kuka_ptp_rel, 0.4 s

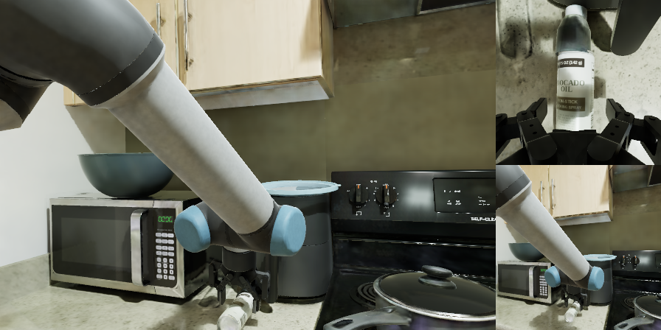R joints -193 -61 99 -141 -78 -16, 691 26 54, 26 15 -95, 9 -99 -13, 72. Camera 11 -291 368, 92 39 0, 39 -92 -2

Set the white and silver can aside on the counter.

PTP_REL {A1 0.54, A2 2.29, A3 -0.56, A4 -1.57, A5 -0.06, A6 1.06}
GRIP(70.9)
